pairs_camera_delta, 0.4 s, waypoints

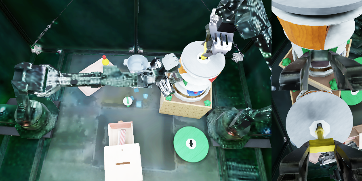R 239 -137 617, 1 42 91, -11 90 -42, 42. L 166 -56 737, 85 -10 52, 33 87 -37, 32. Camera 927, 1 -41 -91

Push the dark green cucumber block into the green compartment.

R: position x=+0 y=+0 z=+0 rotation rx=-0.1 ry=+0.0 rz=-0.1 grip=-42 | L: position x=+2 y=+0 z=-2 rotation rx=-0.1 ry=+0.1 rz=+0.1 grip=-32
